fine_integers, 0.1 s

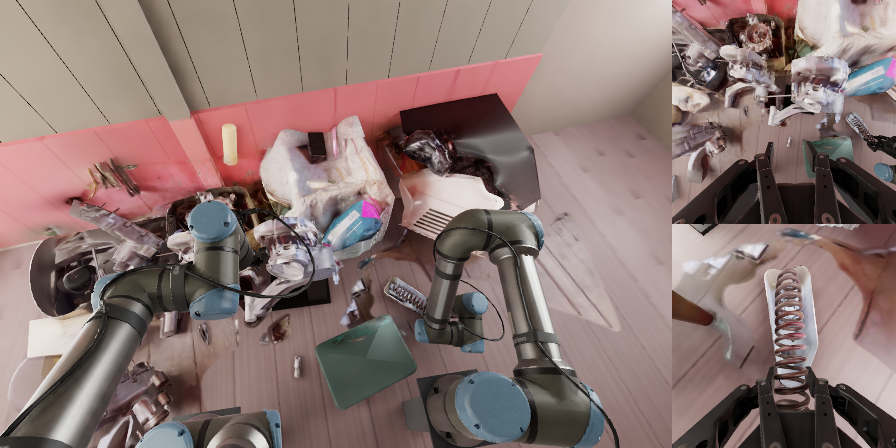R 352 -449 61, 25 21 -95, 67 -74 1, 48. L 380 175 623, 17 3 -99, 17 -99 0, 51. Camera 15 -6 1387, 52 -7 -85, -14 -99 0
35171,-44916,6114,-27942,-10740,-4722,4821,37981,17468,62340,-31037,-2670,-2686,5055

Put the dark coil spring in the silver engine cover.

35074,-45002,5783,-27958,-10692,-4707,785,37982,17470,62337,-31035,-2664,-2678,5106
